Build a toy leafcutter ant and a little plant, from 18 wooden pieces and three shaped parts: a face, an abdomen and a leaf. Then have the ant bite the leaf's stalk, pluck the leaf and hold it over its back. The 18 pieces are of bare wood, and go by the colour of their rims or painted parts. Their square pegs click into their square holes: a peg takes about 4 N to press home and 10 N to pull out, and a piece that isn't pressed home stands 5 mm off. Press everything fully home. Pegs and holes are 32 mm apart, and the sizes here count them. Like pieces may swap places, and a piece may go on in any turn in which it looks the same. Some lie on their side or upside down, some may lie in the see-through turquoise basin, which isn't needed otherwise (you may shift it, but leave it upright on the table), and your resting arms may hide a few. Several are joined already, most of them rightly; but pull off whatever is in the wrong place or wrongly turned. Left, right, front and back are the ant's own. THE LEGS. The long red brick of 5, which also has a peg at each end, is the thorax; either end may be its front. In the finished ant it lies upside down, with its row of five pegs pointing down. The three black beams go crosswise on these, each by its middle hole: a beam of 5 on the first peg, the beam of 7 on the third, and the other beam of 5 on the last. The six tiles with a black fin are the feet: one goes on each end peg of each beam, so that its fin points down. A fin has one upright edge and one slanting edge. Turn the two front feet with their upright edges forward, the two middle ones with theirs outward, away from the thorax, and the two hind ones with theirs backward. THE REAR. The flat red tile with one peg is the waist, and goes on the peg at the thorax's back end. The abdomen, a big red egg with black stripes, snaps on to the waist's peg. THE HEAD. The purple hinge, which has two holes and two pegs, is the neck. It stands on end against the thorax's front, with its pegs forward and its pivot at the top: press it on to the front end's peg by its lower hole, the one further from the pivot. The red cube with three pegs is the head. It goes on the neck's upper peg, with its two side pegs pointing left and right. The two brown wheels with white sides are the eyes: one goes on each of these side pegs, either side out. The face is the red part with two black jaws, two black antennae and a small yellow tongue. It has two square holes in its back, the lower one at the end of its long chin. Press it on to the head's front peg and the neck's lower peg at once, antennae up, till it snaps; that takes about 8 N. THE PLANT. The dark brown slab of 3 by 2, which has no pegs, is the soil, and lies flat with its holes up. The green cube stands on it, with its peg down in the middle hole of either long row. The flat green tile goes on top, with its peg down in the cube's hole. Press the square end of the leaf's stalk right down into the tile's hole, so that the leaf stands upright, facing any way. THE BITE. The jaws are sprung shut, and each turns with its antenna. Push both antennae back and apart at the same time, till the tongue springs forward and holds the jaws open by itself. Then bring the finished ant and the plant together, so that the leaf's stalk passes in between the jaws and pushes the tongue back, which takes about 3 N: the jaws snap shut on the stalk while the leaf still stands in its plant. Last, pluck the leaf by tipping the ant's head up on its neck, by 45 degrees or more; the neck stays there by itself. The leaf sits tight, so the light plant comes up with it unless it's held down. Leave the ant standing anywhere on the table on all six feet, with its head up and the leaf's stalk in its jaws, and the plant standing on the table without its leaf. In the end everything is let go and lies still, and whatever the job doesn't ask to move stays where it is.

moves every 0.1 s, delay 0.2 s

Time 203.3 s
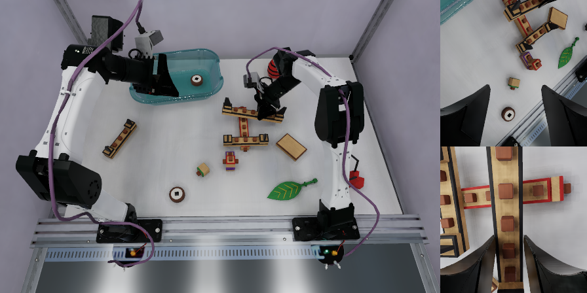C562 R535704390434573483502524597031 L468647373565565539574455451063

R488489496504496507490
R489487498505496507490
R490488498505497507490
R491488498504497507490
R490488498504497507490
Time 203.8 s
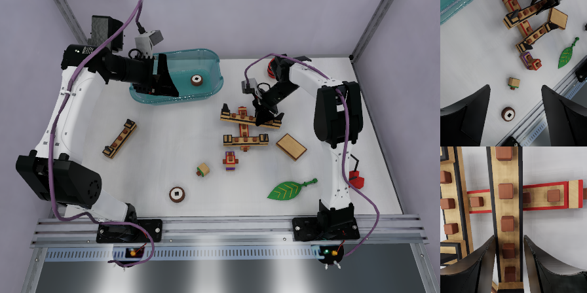C562 R533707387433572481500525597031 L468647373565565539574455451063

R492486499504497506490
R493486498504497505490
R495486497503497504490
R495486497503497504490
R496486497503497503490
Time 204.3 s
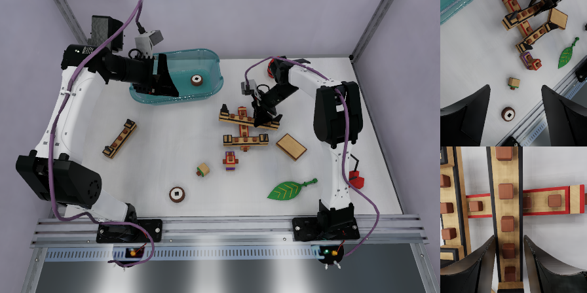C562 R532708387431570481499525597031 L468647373565565539574455451063

R495486497503497503490
R495486497503497503490
R496486497503497503490
R496486497503497503490
R496486497503497503490
R495486497503497503490
R496486497503497503490
R496486497503498503490
R496486497503498503490
R497486497502498503490
R497486497502498503490
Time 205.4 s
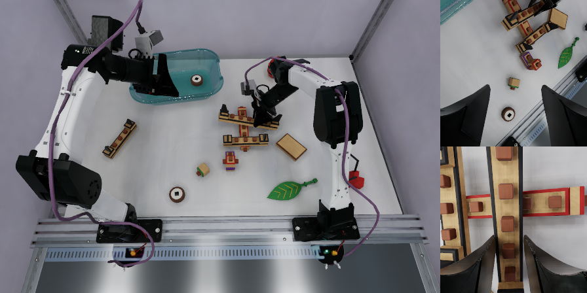C562 R532708387431570482498523597031 L468647373565565539574455451063

R497486498502498503490
R497486498502498503490
R497486498502498503490
R497486497502499503490
R497486497501499503490
R497486497501499503490
R497486498501499503490
R497486498501499503490
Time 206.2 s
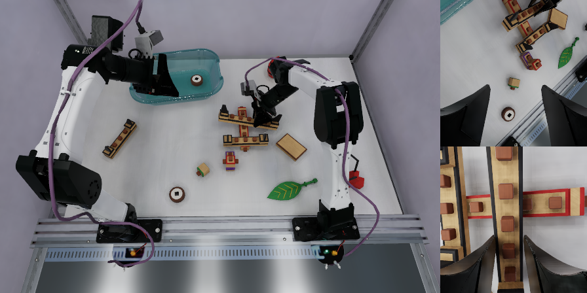C562 R532708387431570482497523597031 L468647373565565539574455451063

R497486498501499503490
R497486498501499503490
R496489496500498502490
R495492496500497502490
R494495496500496502490
R496495498500497502490
R497497499500498502490
R497499500499498501490
